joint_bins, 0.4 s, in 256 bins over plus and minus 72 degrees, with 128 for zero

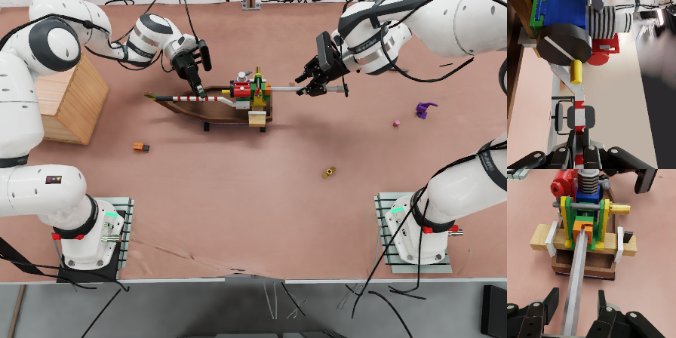R joints 18 5 13 -139 76 143 -124, 415 -158 170, -1 71 -71, 100 0 0, 48. L joints 5 60 -30 -84 -37 73 45, 377 164 178, -88 -47 2, 2 0 100, 12. Camera -225 8 1027, 37 -1 -93, -2 -100 0

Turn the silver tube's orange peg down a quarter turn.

128 128 128 128 128 128 128 139 128 128 128 128 128 128 128 0
